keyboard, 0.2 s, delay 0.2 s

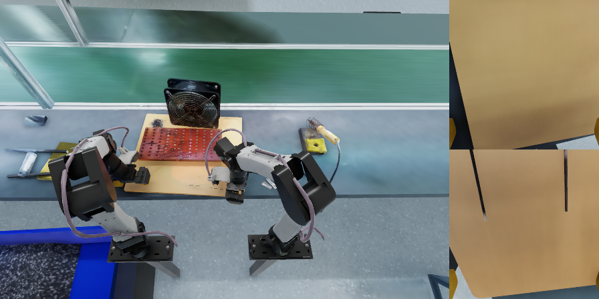R 64 854 374, 4 100 5, 15 -5 99, 94. L -324 849 382, 21 98 -4, 98 -21 -4, 94. Camera 872, 2 85 53, 100 -2 0

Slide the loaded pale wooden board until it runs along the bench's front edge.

R> r1
